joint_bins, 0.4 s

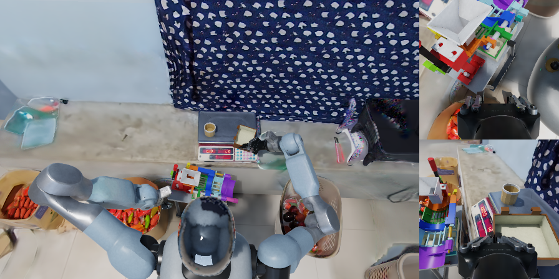R joints -15 46 -3 80 15 -24 -68, 589 -148 159, 26 72 -64, 96 -27 9, 3. L joints -79 -42 144 -136 -82 21 -13, 309 206 66, 26 -19 -95, -90 -41 -17, 41. Camera -88 -12 1334, 52 2 -85, 4 -100 0

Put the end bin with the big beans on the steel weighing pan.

152 144 112 108 127 107 138 0 128 128 128 128 128 128 128 103
